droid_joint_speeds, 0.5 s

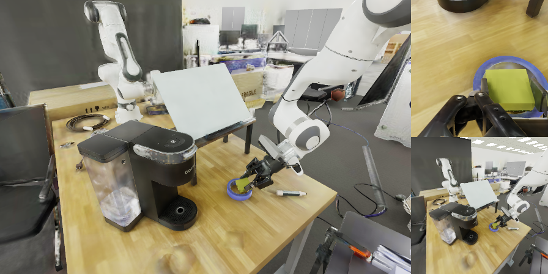R joints -37 36 6 -128 81 132 22, 499 -124 48, 48 61 -63, 78 -63 -1, 52. Camera 216 411 584, 59 -64 -49, -74 -67 -1

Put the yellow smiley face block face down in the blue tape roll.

[-0.02, 0.01, 0.02, 0.00, -0.01, 0.01, 0.00, 0.86]
